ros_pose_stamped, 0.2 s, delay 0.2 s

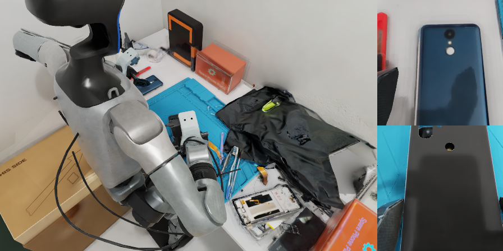R 175 -65 34, 34 67 -67, 89 -46 -1, 75. L 217 237 53, 75 -2 -66, -2 -100 0, 82. Camera -104 -393 661, 40 45 -80, 75 -66 0
right_pose: {position: {x: 0.1751, y: -0.0646, z: 0.0336}, orientation: {x: -0.782, y: -0.471, z: -0.345, w: 0.217}}
right_gripper: {position: 0.0755}
left_pose: {position: {x: 0.2171, y: 0.2373, z: 0.0532}, orientation: {x: 0.911, y: -0.009, z: 0.412, w: 0.006}}
left_gripper: {position: 0.0819}

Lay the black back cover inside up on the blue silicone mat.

right_pose: {position: {x: 0.1781, y: -0.0637, z: 0.0376}, orientation: {x: -0.778, y: -0.470, z: -0.357, w: 0.217}}
right_gripper: {position: 0.0687}
left_pose: {position: {x: 0.2171, y: 0.2374, z: 0.0532}, orientation: {x: 0.911, y: -0.009, z: 0.413, w: 0.005}}
left_gripper: {position: 0.0822}
